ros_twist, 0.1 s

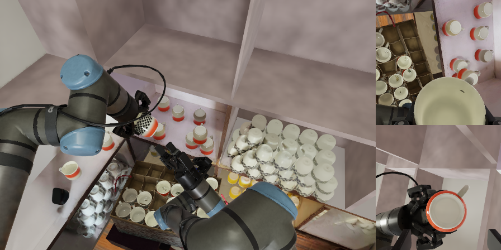R 462 189 359, 27 71 65, 25 60 -76, 87. L 485 260 418, 38 -10 -92, 89 -21 40, 67. Camera 80 -20 1002, 59 19 -78, 30 -95 0

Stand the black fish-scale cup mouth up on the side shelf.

right_twist: {linear: {x: 0.000, y: 0.000, z: 0.000}, angular: {x: 0.00, y: 0.00, z: 0.00}}
right_gripper: {position: 0.087}
left_twist: {linear: {x: 0.020, y: 0.046, z: -0.049}, angular: {x: 0.09, y: 0.02, z: 0.02}}
left_gripper: {position: 0.044}
